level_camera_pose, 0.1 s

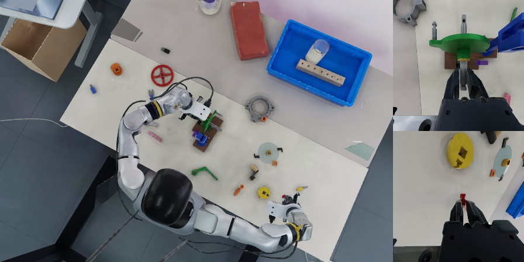R 340 1425 -7, 0 88 47, 10 -47 88, 7. L 10 1387 299, 42 88 -24, -52 2 -86, 12. Camera 1468, 0 98 17, 100 0 0
R585856248500588547510453588007 L502847325542588476448502414012

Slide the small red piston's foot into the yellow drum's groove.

R586856251497588548531455584000 L502847325542588477448502414000
